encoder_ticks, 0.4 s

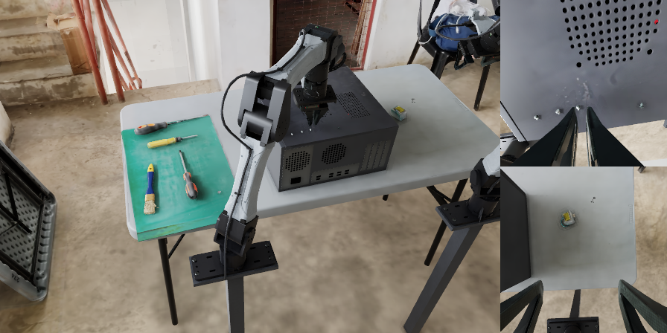R joints -13 78 98 -85 -5 -10, 275 -393 302, 44 -1 -90, -3 -100 -1, 79. L joints -47 114 119 -91 0 -41, 260 65 202, 4 -4 -100, -11 -99 4, 13. Camera -595 449 906, 70 -17 -69, -24 -97 0
1900,2935,3163,1086,1990,1934,79,1514,3348,3404,1008,2049,1581,13

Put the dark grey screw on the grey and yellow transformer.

2036,2922,3135,1081,1998,2047,16,1561,3216,3303,1017,2049,1632,12
